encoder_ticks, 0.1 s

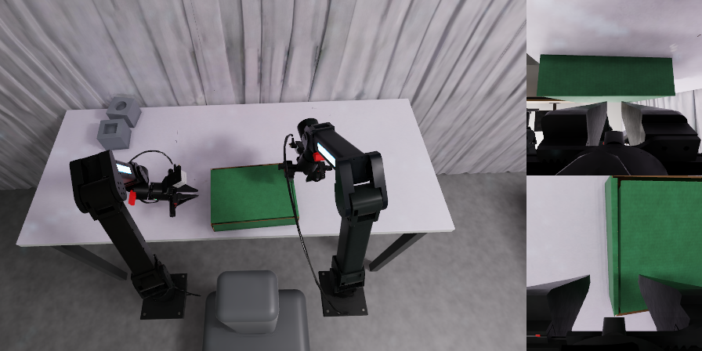R joints 10 109 74 -53 -11 8, 335 -152 120, 0 19 -98, -6 98 19, 56. L joints 18 120 57 -44 60 109, 309 196 84, 16 -88 -45, 99 17 1, 17. Camera -159 -43 1004, 50 1 -87, -1 -100 -2
2163,3293,2886,1450,1923,2141,56,2258,3411,2698,1551,2730,3287,17

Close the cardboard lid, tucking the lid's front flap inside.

2129,3262,2933,1360,1920,2097,55,2304,3398,2746,1424,2672,3373,36
